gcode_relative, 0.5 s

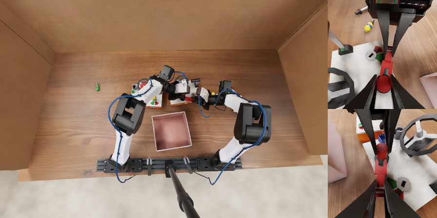R 356 -157 63, 25 79 -57, 95 -31 -1, 13. L 378 -92 82, -9 -76 -65, -99 12 0, 23. Camera 31 33 899, 31 -1 -95, -2 -100 0

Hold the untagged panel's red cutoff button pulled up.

T1 G91 G1 X-0.8 Y-0.5 Z-0.6 A0.0 B0.0 C0.0 S0.0
T2 G91 G1 X-0.2 Y1.3 Z0.1 A1.2 B0.2 C0.2 S0.0
